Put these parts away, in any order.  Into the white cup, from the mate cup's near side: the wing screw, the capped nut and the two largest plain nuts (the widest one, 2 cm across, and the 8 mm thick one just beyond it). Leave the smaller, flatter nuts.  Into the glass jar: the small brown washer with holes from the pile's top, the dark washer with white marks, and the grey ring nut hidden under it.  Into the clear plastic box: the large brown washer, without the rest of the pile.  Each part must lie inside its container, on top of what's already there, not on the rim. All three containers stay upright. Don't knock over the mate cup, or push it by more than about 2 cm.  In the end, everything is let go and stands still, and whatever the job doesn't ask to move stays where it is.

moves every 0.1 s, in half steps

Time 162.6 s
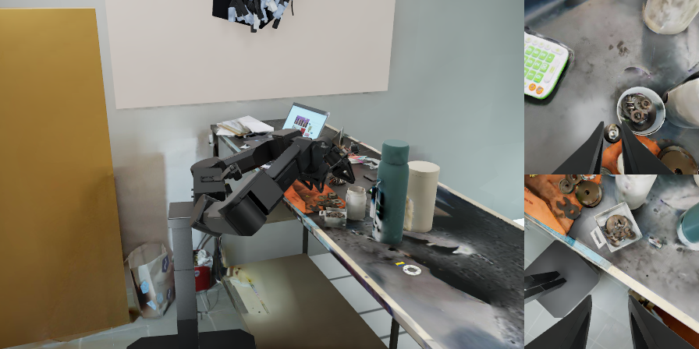C520 R544651622526590534579500439036e479634552 L587668685564573476464502407017e521644762

L523504467497506504500
L521506462500510502500
L520506458498510502500
L514506470497508504500
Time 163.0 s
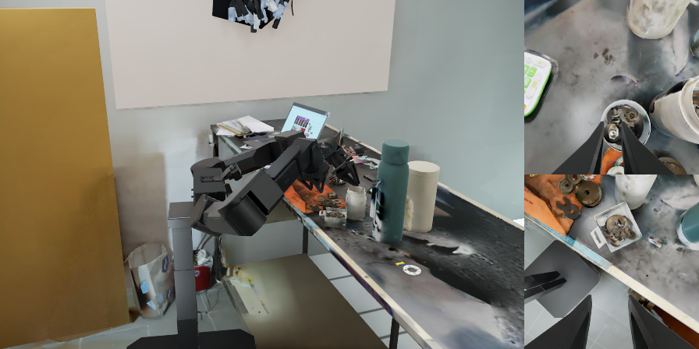C520 R544651622526590534579500439036e479634552 L589668679562573472457502410017e523644758

L513514482
L512518487
L508522483500502502500
L508520485
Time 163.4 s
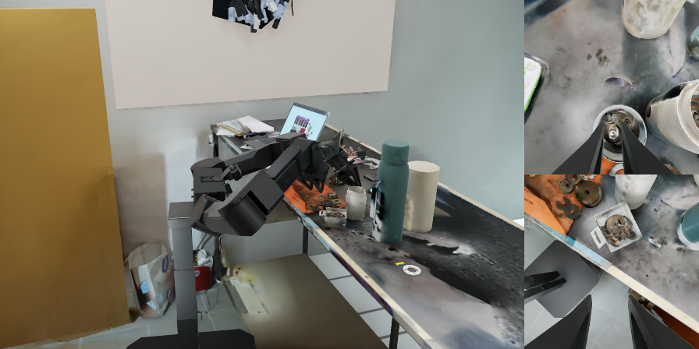C520 R544651622526590534579500439036e479634552 L590671676561574470455501411017e524646756

L508518489498502502500
L508518487e511520491
L508520489500502502500
L506514489
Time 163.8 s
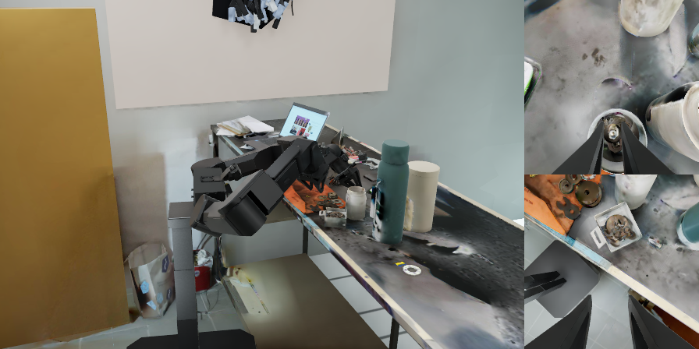C520 R544651622526590534579500439036e479634552 L591673675560574469454501411017e525648755

L505506491
L505504495
L505504495
L504504497
L504504497
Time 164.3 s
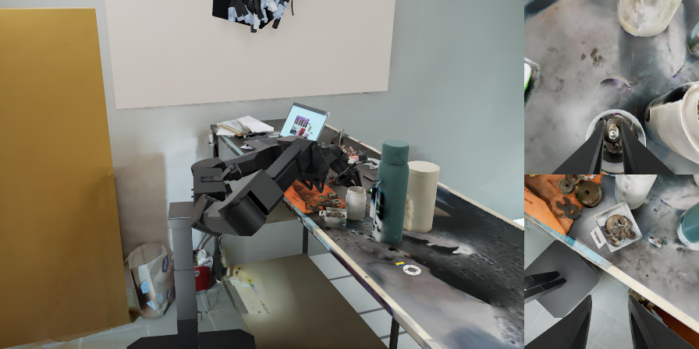C520 R544651622526590534579500439036e479634552 L591674675560574469454501411017e525649755

L504504497
L503504496
hold
hold
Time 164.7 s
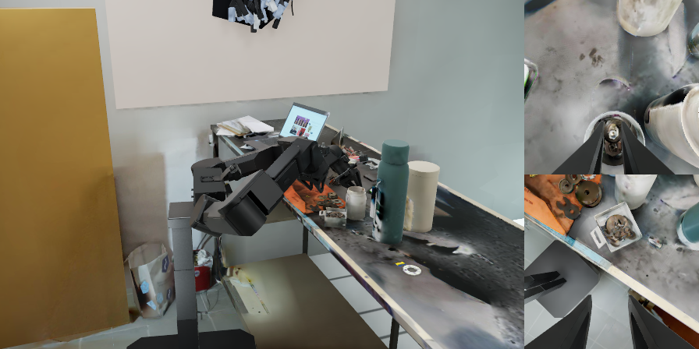C520 R544651622526590534579500439036e479634552 L592674674560574469454500411017e526649754

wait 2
L498506498
L496512497
L497516496
L497514496
L496510497
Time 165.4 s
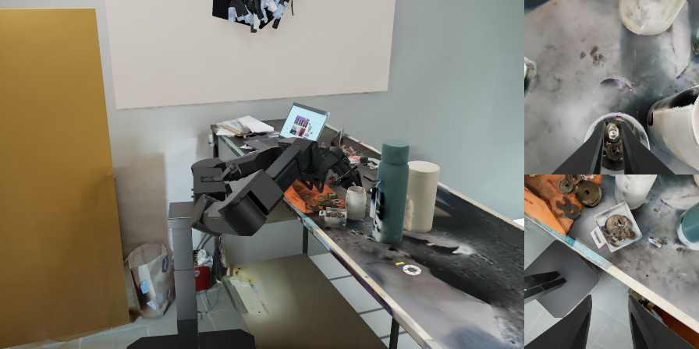C520 R544651622526590534579500439036e479634552 L592676674560574469455500411017e526650755

L494508497
L494506497500502500514
L495504495500502500508
L494504497
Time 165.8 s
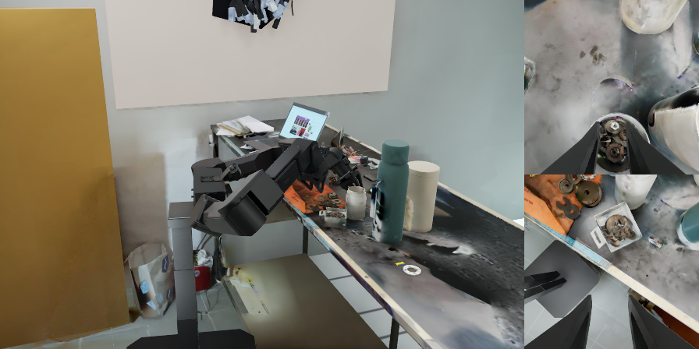C520 R544651622526590534579500439036e479634552 L593677674560574469455499411026e526651755

L494504497
L494504497
L494502497
L496502497
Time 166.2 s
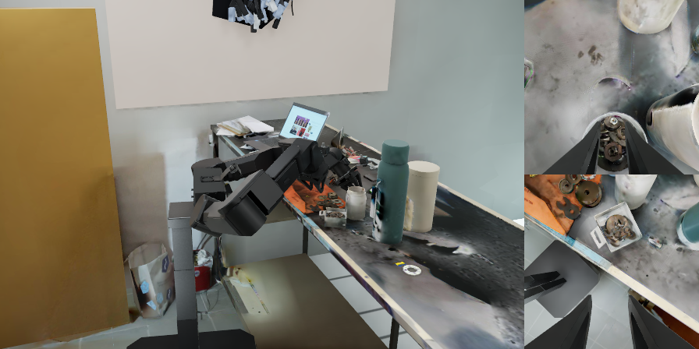C520 R544651622526590534579500439036e479634552 L592677674560574469454500411025e526651755

L500486500
L502470500
L502454502
L499442504
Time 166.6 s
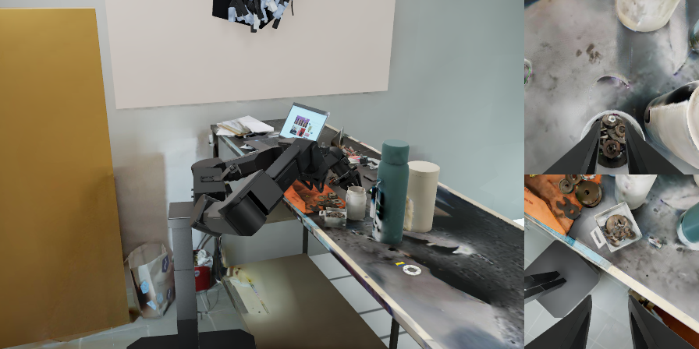C520 R544651622526590534579500439036e479634552 L591676674558575469453499412025e526650754

L478420513
L457410520
L435412530
L423418534
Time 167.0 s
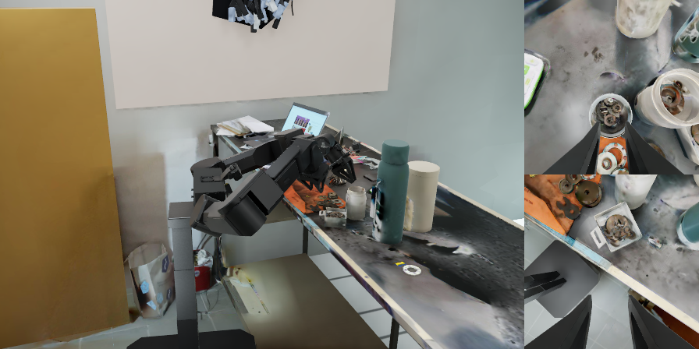C520 R544651622526590534579500439036e479634552 L583663678559575469455499411025e522642758

L449448521
L479470505503504494500
L496486501
L498486502
